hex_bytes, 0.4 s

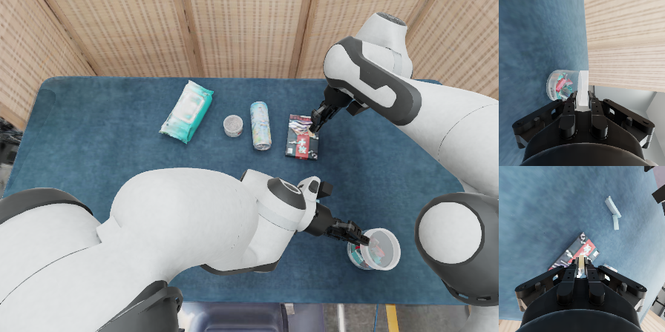R 199 760 437, -30 92 -26, -73 -40 -56, 11. L 270 743 110, 88 36 -32, 34 -93 -12, 21. Camera 848, 1 93 38, 100 -1 0

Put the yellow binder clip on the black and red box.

8077E484A8107FA7F8FFA8297F18147E7801806FFF
